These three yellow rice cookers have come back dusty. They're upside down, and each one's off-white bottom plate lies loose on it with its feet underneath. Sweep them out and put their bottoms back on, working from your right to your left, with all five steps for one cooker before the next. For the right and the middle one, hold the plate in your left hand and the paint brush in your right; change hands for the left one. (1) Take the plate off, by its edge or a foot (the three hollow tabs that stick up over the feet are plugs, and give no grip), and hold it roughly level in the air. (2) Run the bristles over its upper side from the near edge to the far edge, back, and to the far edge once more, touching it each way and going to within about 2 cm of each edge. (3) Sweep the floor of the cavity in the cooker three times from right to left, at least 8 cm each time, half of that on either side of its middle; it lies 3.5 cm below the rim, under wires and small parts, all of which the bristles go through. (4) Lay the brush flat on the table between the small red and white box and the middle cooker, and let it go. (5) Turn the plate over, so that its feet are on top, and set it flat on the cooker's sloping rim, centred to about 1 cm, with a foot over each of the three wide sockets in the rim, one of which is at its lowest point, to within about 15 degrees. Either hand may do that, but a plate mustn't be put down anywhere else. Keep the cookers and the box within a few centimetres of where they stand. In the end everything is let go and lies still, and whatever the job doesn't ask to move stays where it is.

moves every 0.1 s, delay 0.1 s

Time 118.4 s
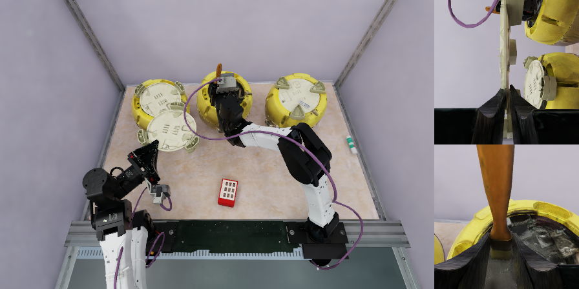C561 R498653405484487598598509517024 L455642331572500569500600500004

R505492497495502494490
R525489496496502495490
R538486495496501496490
R538484494497501497490
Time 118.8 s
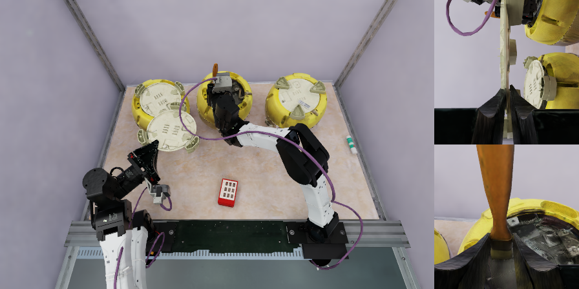C561 R498653405484489598598508516024 L455642331572500569500600500004

R542481496500500500490
R540479496502499502490
R541481493503498503490
R541485496505498505490
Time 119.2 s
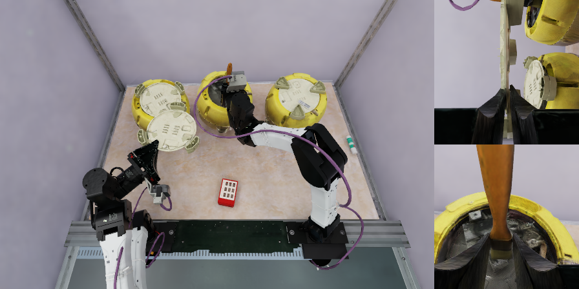C561 R512654405486493599599504514024 L455642331572500569500600500004

R538489498506498506490
R522502500504497505490
R506513501502497503490
R496513500501497502490
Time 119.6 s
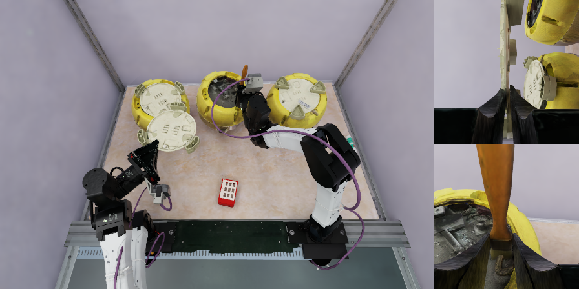C561 R524656405487491599599506514024 L455641331572500569500600500004

R485508499
R476504498498498499490
R463503498496499497490
R452503498495499496490
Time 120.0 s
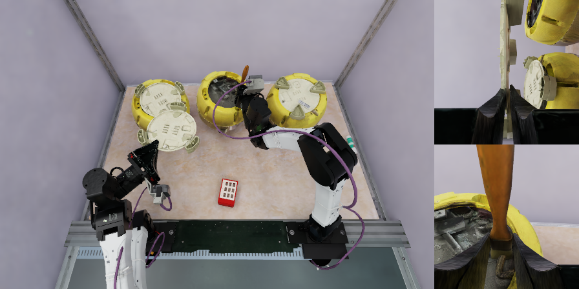C561 R522656406487487598599508514024 L455641331572500569500600500004

R450504497495500496490
R452504496495501496490
R456505498495502495490
R459505499495503495490
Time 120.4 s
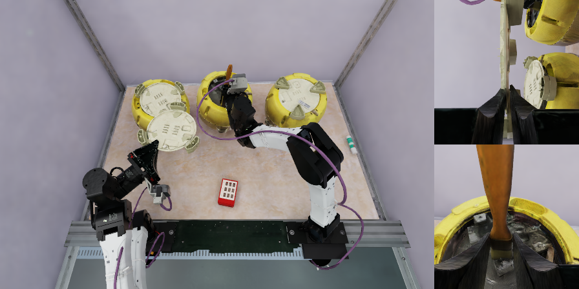C561 R507654405484487598598509517024 L455641331572500569500600500004

R463506498495502495490
R467507497495502494490
R487491496496502495490
R504475495497501496490
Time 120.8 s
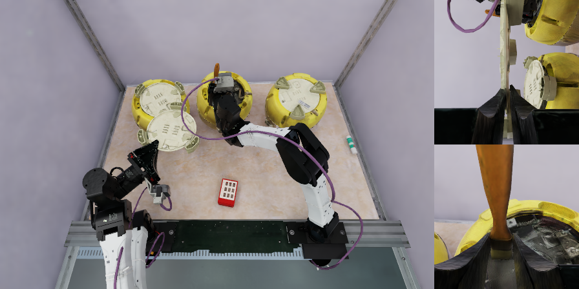C561 R497652406485487598598510516024 L455641331572500569500600500004

R509477495497501497490
R508478495497501497490
R504478494
R504480495
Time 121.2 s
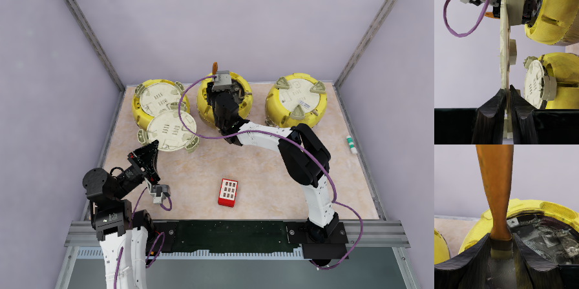C561 R496652405485491598598507516024 L455641331572500569500600500004

R503479496
R503477496
R503477496
R502480497502500502490
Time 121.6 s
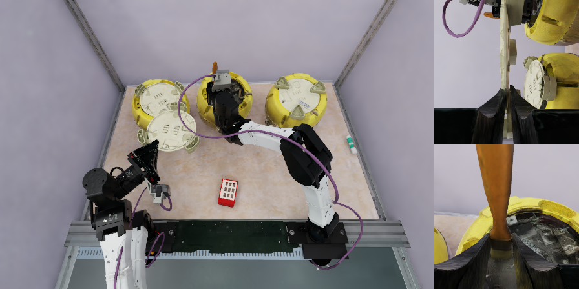C561 R497651404484493599599506516024 L455641331572500569500600500004

R501486499
R500495500
R499502501
R499505501
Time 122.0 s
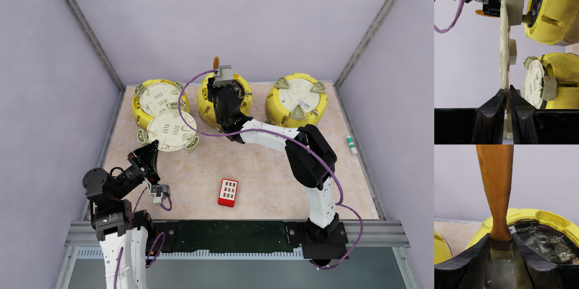C561 R498645404485490598598507516024 L455641331572500569500600500004

R499504501
R499504501
R499504501
R499504501
R499504501
R499504501
R499504501
R499504501
R499504501
R499503501
R499503501
R499503500
R499504500
R499504501
R500504501
R500502500
hold
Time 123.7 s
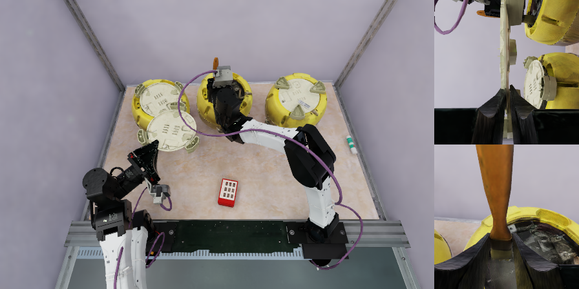C561 R497647404485491598598507516024 L455641331572500569500600500004

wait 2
R504488500498500499490 L494492506500496500497
R507478499495500497490 L488483512500491500497
R511465496492500495490 L479472520500485500497
R516452492490499493490 L472465526500481500497
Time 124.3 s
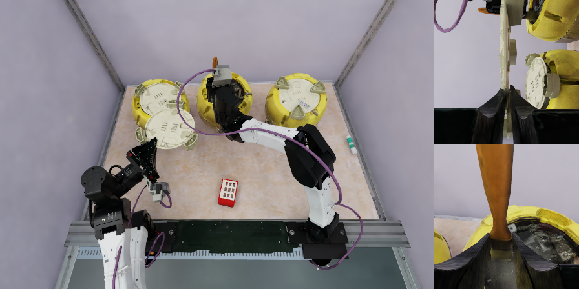C561 R497646404484494599599505516024 L454639333569500572500600500004

R520445487489499493490 L470467526500480500497
R522443484489499494490 L469470525499479500497
R522460472486500499490 L474476520500482500497
R523480461481500503490 L477480516500484500497
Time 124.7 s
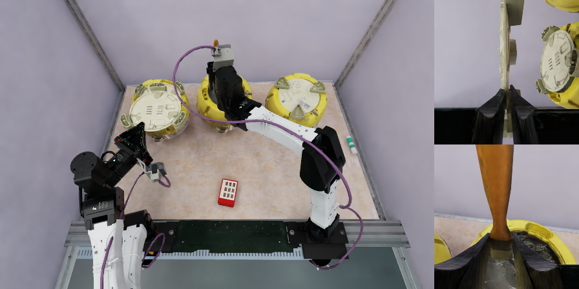C561 R500630403485501599599501515024 L446628341556500583500600500004

R518498465482500503490 L484488509500489501497
R520507463480501506490 L490493504500493501497
R520511460479502509490 L495496500501496501497
R517510463482502508490 L498497499
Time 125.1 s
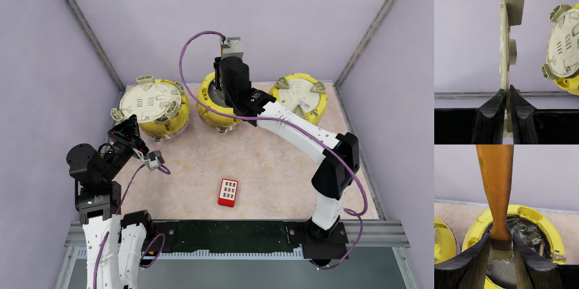C561 R506629396486516598599507513024 L442625344547501588501600498004

R518513460482503510490 L500496499
R518520458481504510490 L500496498
R516525462481504508490 L501496498
R516534462479504508490 L500496498
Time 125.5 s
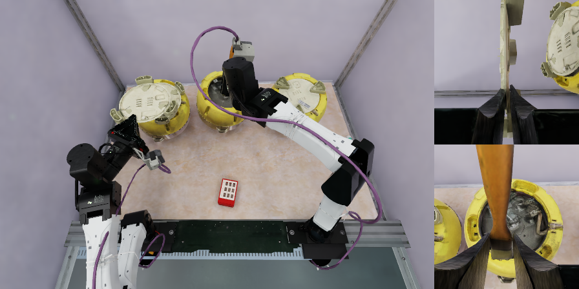C561 R511631387487529595598517508024 L442625345546501589501600498004

R515539462479505508490 L500496498
R515538463480505507490 L500497499
R515539463480506508490 L500497499
R514538464480507509490 L500498499
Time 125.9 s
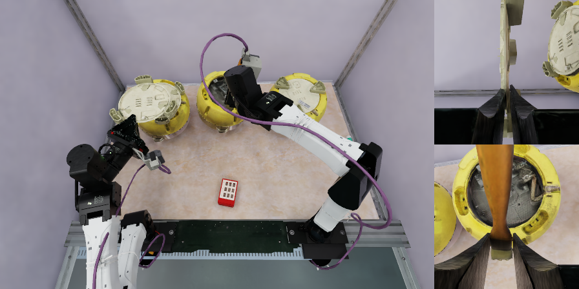C561 R514641380490545589597525499024 L441625344545501589500600499004

R513537465481506508490 L500498500
R512540465480507507490
R512542465480508507490
R512540467481508507490
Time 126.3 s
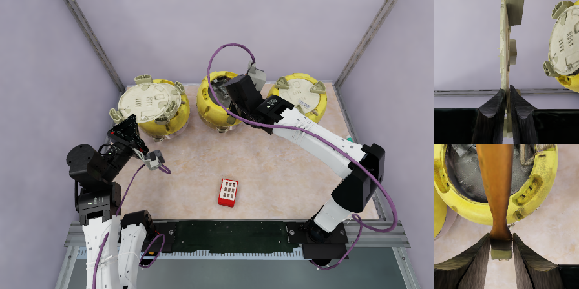C561 R517652373491558581595531488024 L441624344545500589500600500004

R513542467480509507490
R512541467480510507490
R512538469482510506490
R511540468481511505490
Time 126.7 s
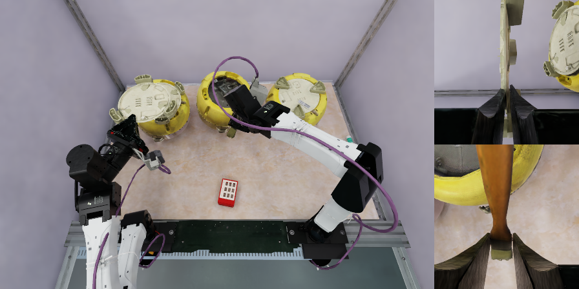C561 R518664366493570571591534476024 L441624344545500589500600500004

R510544468480512505490
R510540471481511504490
R509546470479512503490
R508551469477513503490
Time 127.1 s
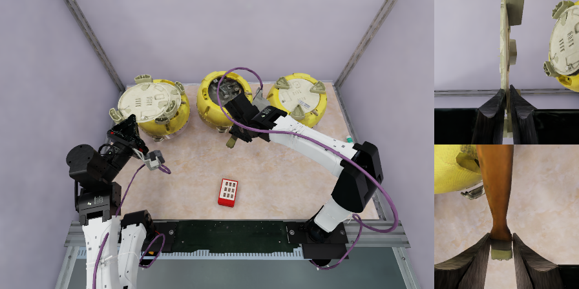C561 R518673360493579561586536463024 L441624344545500589500600500004

R508549471478512501490
R507553469476513500490
R506552469475515501490
R507543473479513500490
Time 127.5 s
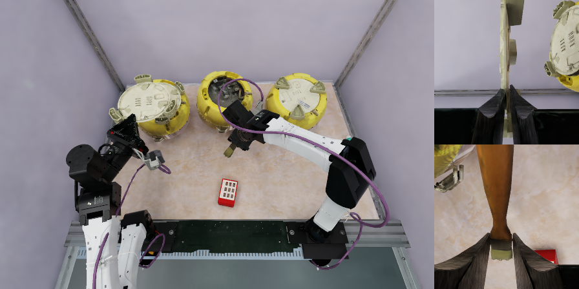C561 R517684355494588548580533450024 L441624344545500589500600500004

R506544471477514500490
R503543470475516500490
R496543470473518500490
R492541471471519499490
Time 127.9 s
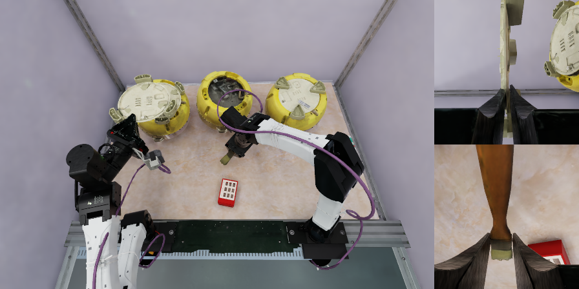C561 R514695350496594533572526436024 L441624344545500589500600500004

R494526477478515499490
R490514481481514499490
R491507482484512498490
R489507484484512498490
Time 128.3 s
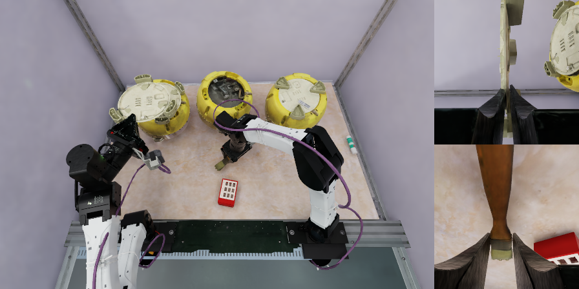C561 R509704348496599517562515423024 L441624344545500589500600500004

R495509482485510496490
R499511478486507495490
R501510479488505495490
R502509480489504495490
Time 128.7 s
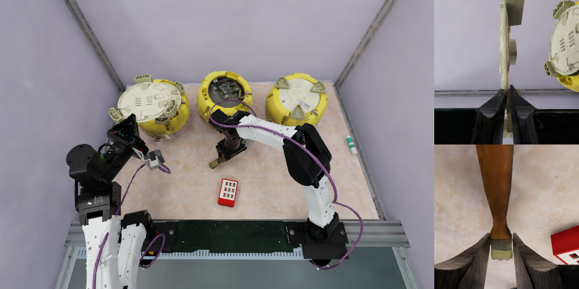C561 R504705349495599510555511417024 L441624344545500589500600500004

R502509482490504495490
R502509483491504495490
R502509483491503494490
R504508483491502494490
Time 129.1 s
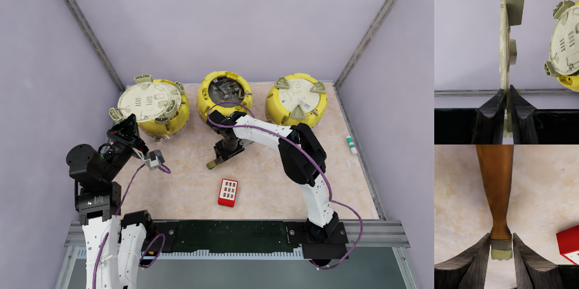C561 R502707349495600507553508415024 L441624344545500589500600500004

R506506483492502494490
R509505482492501494490
R510503482493501494490
R510503482493501495490
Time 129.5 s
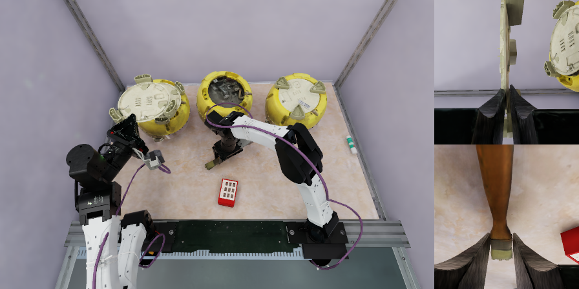C561 R501708349495600505552507415024 L441624344545500589500600500004

R510503483493501495490
R510503484494501495490
R509503487495500496490
R507503491496500496490
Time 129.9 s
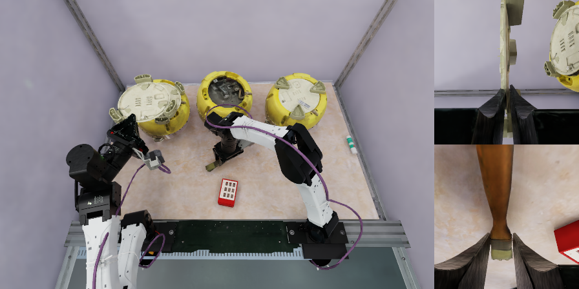C561 R502708346497600502551503414024 L441624344545500589500600500004

R505502494497500498490
R504502497
R502502500
R501502501
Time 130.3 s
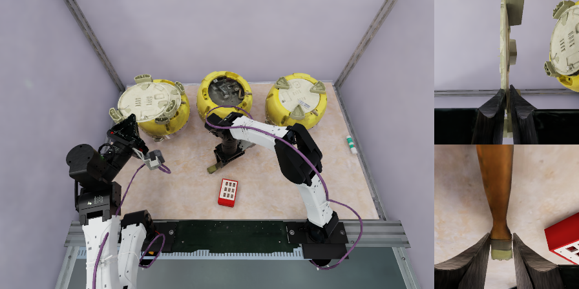C561 R503708344500600499551499414024 L441624344545500589500600500004

R501502501
R501502501
R501502501
R501502501
R501502501
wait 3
R499499501
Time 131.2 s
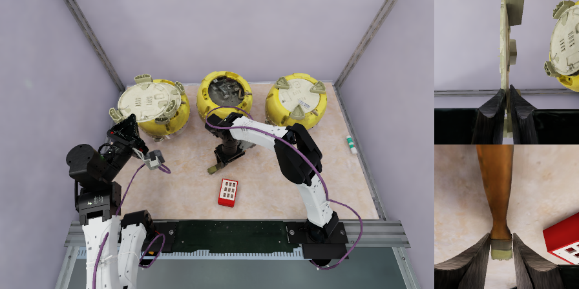C561 R503709344500600498551499414024 L441624344545500589500600500004

R498499502
R499499501
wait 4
R500506501
R499513501
R500519501
R500524500501500499490
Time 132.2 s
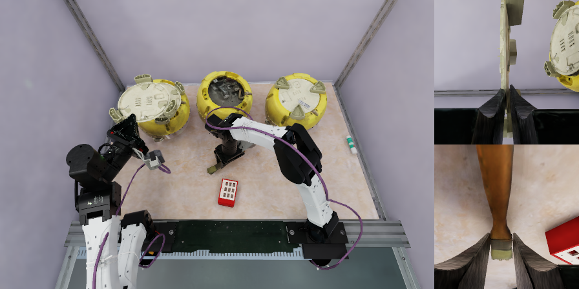C561 R503710344499600499551499414024 L441624344545500589500600500004

R499517501
R498509502
R500506503501501500526
R502506502501501499526
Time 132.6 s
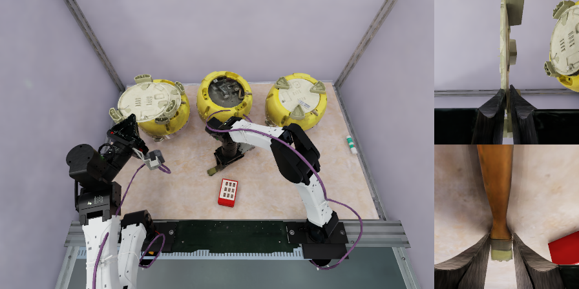C561 R503714344499600499551500414024 L441624344545500589500600500004

R503506501501501498525
R502503501
R502503501
R502503502
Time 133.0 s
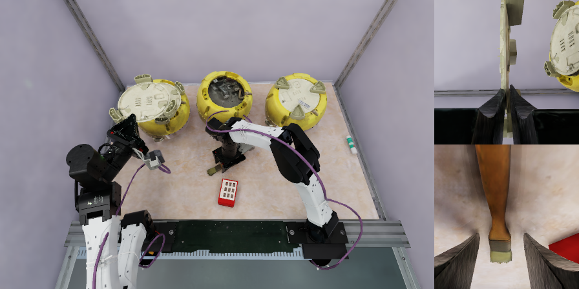C561 R503715344499600499551500414048 L441624344545500589500600500004

R502503502
R502495502 L500500500490500480497
R502486502 L500500500479500460497
R502478502 L501500500470501442497
R502469502 L501504500464501431497
R506456502502496501538 L501511500462501430497
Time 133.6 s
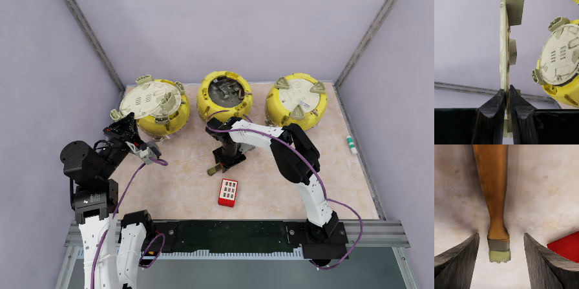C561 R503714344499600498551499414049 L441621344546498589530594487004

R510447500503492502538 L503513499462502431497
R513446499504490503527 L505511497468502442497
R515437499506485506500 L506509496468502441497
R518434501508481508500 L507507496468502438497
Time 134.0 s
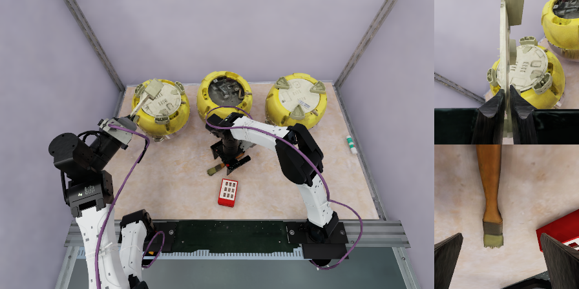C561 R505707342500600498556498417087 L440623345544499590575555463004

R517444501507483507500 L506506496473502448497
R519448499508480507500 L506504497471502444497
R520452495508478507500 L507501497470502439497
R521452495509475508500 L506498497466502431497
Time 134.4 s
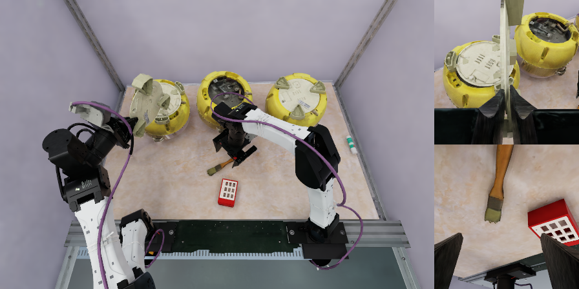C561 R508693344493600505568509427087 L441625345544501590590500456004

R521449497511473510500 L505497497464502427497
R518448499512472511500 L506498497463502425497
R516451500513472510500 L506500497462502424497
R513454500514472510500 L506503497461502423497
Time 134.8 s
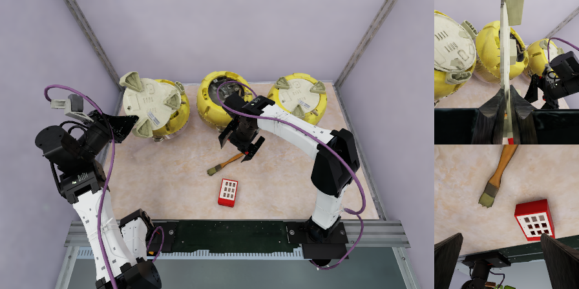C561 R514682344484598511581520445087 L441623345545501589568434467004

R511455501515472510500 L503504498460501422497
R509454503516472511500 L501504499470501442497
R507453505517472511500 L500503499481500462497
R505453508518472512500 L499503500490500479497
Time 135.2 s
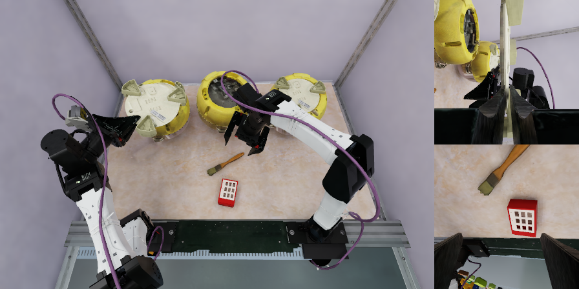C561 R518673345475595516590529468087 L442623344547501589514401494004

R502450510520472512500 L498504500494500488497
R500447512521472513500 L498506500496500493497
R500444512523472514500 L498507500496500495497
R500444511523472514500 L498508500497499497497
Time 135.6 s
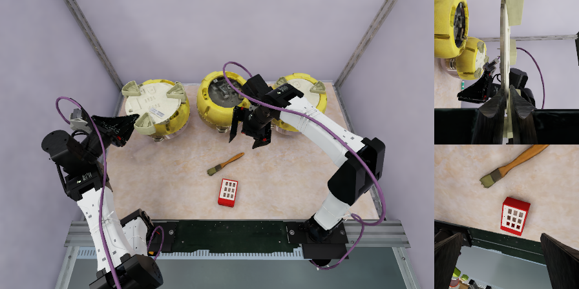C561 R521666347465592518593537493087 L442623344547500588502400499004

R501445510523472514500 L499506500
R500446510523471514500 L500504500
R500448509523471513500
R501450506524471513500
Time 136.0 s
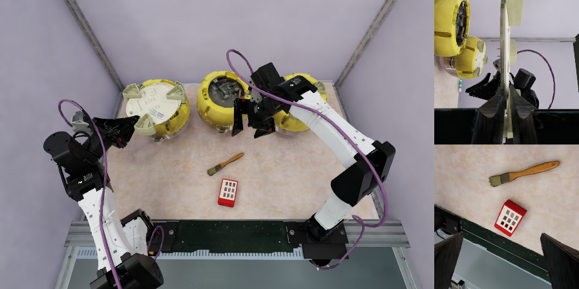C561 R522658351453586521588544519087 L442624344547501588499400502004

R501451504523471512500
R502453502523471512500 L512505503500505500497
R502452502524471512500 L524509505499510500497
R502457500522473511500 L537514507499514501497
